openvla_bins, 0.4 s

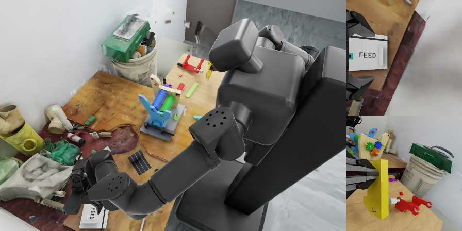R 247 -290 1315, -95 17 26, 28 10 96, 10. L -351 396 878, -5 91 42, -100 -3 -6, 85. Camera 1028, 0 -58 -82

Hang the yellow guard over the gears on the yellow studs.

107 136 110 163 91 99 0 128 128 128 128 128 128 202
